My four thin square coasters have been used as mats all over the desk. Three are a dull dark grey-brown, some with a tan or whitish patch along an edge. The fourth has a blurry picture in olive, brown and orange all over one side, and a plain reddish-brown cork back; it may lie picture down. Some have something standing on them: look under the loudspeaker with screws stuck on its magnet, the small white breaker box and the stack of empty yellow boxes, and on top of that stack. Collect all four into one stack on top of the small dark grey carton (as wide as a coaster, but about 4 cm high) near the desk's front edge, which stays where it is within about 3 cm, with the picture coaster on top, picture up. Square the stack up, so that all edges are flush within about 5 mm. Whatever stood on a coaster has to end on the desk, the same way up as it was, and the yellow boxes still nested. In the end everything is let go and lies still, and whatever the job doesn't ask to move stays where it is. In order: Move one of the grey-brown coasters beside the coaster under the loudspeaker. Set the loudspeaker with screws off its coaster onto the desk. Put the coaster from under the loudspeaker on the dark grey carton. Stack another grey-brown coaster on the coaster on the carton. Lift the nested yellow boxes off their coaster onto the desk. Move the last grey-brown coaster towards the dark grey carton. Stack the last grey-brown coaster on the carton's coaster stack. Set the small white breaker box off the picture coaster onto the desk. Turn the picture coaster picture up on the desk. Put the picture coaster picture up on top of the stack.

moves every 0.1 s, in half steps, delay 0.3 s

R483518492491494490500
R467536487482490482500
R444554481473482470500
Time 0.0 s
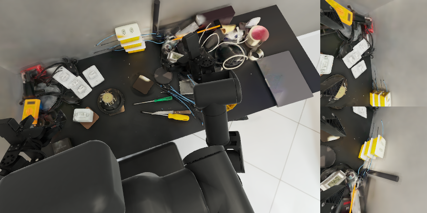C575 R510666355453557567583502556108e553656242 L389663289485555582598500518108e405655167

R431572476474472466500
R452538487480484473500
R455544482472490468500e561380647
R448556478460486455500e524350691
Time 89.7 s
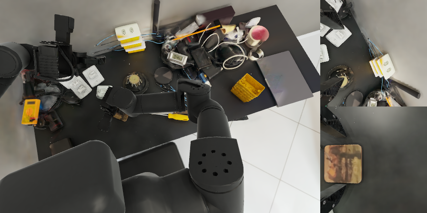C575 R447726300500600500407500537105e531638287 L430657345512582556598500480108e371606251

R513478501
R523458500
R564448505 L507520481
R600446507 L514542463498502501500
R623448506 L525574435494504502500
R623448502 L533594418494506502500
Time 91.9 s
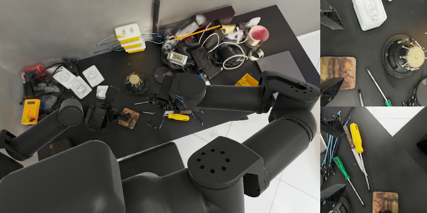C575 R502698300500600500407500537105e583608276 L447718301512594532593500463108e378636236

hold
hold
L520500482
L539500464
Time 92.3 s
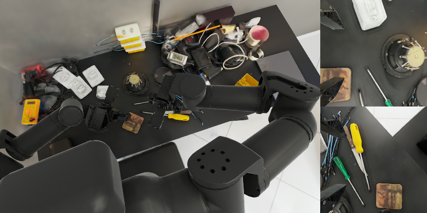C575 R502698300500600500407500537105e583608276 L447718301513594531593500463108e378637235

L566500441499502498500
L576502430500504500500
L569502436
L554502449
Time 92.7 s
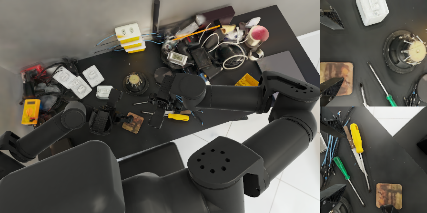C575 R502698300500600500407500537105e583608276 L451718297512594532593501464108e379639234

L526500474e514518483
L511500488e507510490
hold
hold
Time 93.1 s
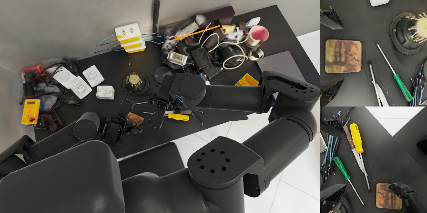C575 R502698300500600500407500537105e583608276 L462718286512594532593501462108e384644232

hold
L504516505
L505532509502502499500
L502536506
L501532502
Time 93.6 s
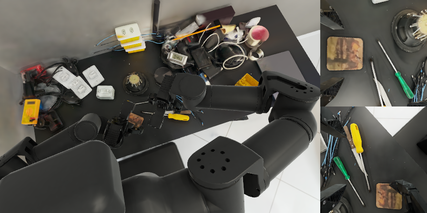C575 R502698300500600500407500537105e583608276 L463719286513594532593500462108e385645230

L503526503
L502524501
L501514502498500501493
L499506498498500501493
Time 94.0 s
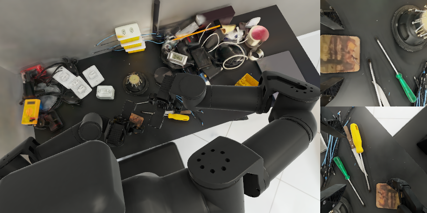C575 R502698300500600500407500537105e583608276 L464724288513594532592500461108e386646231

L499502498500500500494
hold
hold
hold
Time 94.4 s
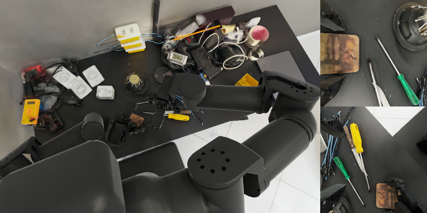C575 R502698300500600500407500537105e583608276 L464727288513594532592500462103e387646231

hold
L499500496500500500494
L499496496500500500494
L499494496498500501489
L499494496498500501491
L499494496500500500487
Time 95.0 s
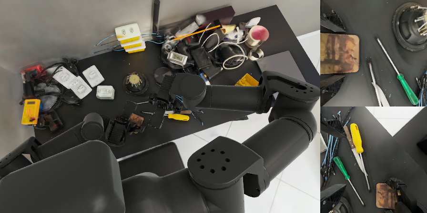C575 R502698300500600500407500537105e583608276 L464726288513594532592500462100e387646231

L499494496500500500490
L499494496500500500487
L497496497500500500490
L497498497500500500493
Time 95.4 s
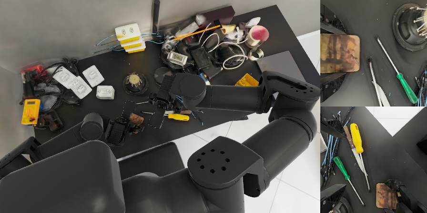C575 R502698300500600500407500537105e583608276 L464725288513594532592500462090e387646231

L498498499500500500493
L500498500500500500494
L500498500500500500504
L500498500500500500490
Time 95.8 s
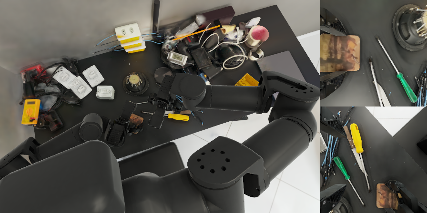C575 R502698300500600500407500537105e583608276 L464724287513594532592500462085e386646231

L500478500500500500504
L500458500
L502432506
L500418508
L503430510
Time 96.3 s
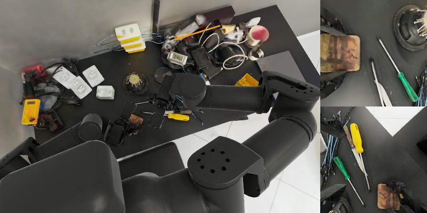C575 R502698300500600500407500537105e583608276 L464722286513594531592500462085e386645231

L503448510
L500474506
L500490506
L501496502
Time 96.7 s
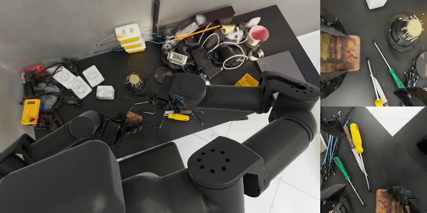C575 R502698300500600500407500537105e583608276 L464709286513594531592500462085e384643233

L501496502
L501498504
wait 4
L502498499e500500500
L506494500498498494500e502506493
L513486502499496490500e504512484
L517480501500494485500e505520474
L517476501501492483500e507524465
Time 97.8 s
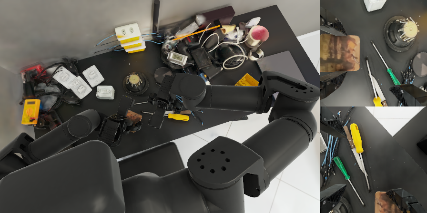C575 R502698300500600500407500537105e583608276 L464706287513594532592500462085e384643233

L514472504500490479500e508528456
L504472505500486477500e510530447
L492472509502482479500e511532438
L477474507502480479500e513532430
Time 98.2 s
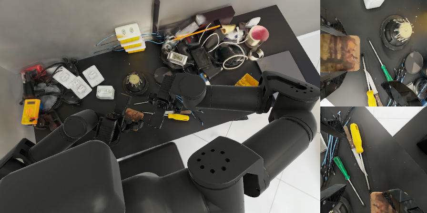C575 R502698300500600500407500537105e583608276 L467702288522592533594490466085e385647228

L462480505501478481500e513530423
L440488503499474484500e514526419
L426496496500472485500e514522413
L409506487500470492500e515516406
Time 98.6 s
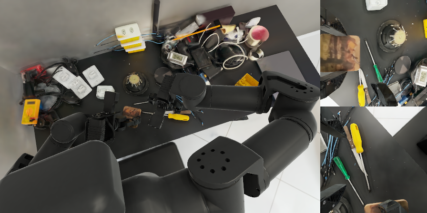C575 R502698300500600500407500537105e583608276 L464696290531587538595476477085e388653215

L395516474497468497500e516510404
L383522461496468499490e515502402
L372528447495470504490e513494401
L369532434492472509504e512488403
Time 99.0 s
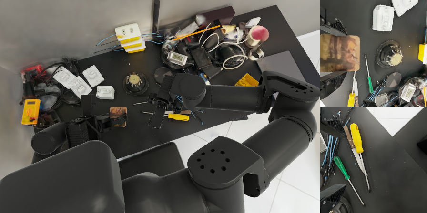C575 R502698300500600500407500537105e583608276 L448695290529585544595469496085e391656198

L369532421489472512500e513482407
L373530412488474516490e512476411
L377526404488478518490e511472416
L387520404488482516504e511468422
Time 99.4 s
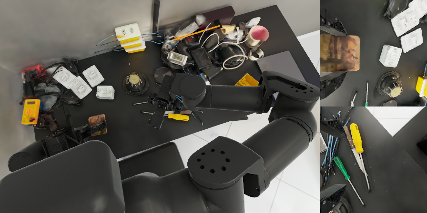C575 R502698300500600500407500537105e583608276 L422701279517587546595473517085e393655179

L396514405486484517500e509468431
L409508410487486518490e508468440
L425502420490490515490e508468448
L443500433491494511504e505474459
